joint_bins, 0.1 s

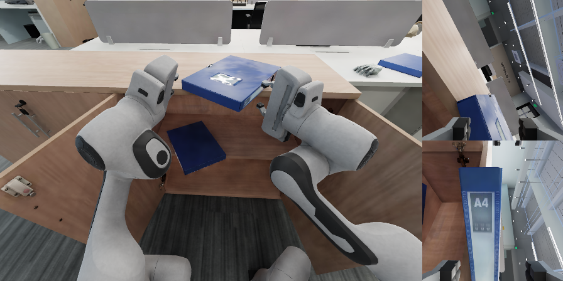R joints 51 -44 -17 -114 -7 162 -50, 384 -96 919, 81 58 -1, 0 0 100, 59. L joints 2 -42 -7 -109 -34 154 6, 376 174 952, 95 -31 0, -13 -40 91, 44. Camera -59 38 1168, 70 4 -71, 5 -100 0

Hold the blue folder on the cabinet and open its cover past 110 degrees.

126 127 131 129 128 123 130 191 128 128 128 128 128 128 128 145
